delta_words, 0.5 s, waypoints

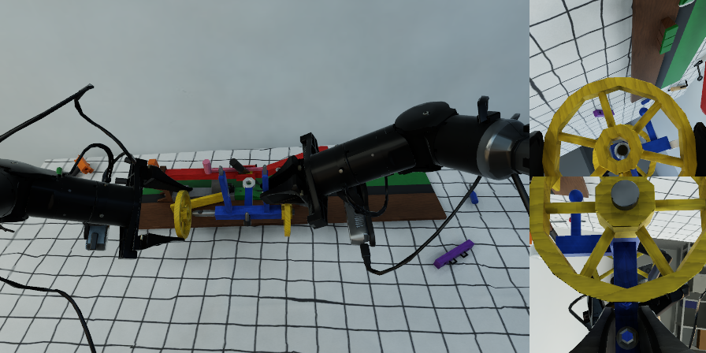R -12 355 330, -88 48 8, -1 15 -99, 12. L -155 402 335, 75 60 29, 1 -44 90, 75. Camera 550, -4 70 72, 100 5 0

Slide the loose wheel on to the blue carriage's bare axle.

R right 0 tipaway 0 close 12 L right 7 away 2 tipaway 0 close 10
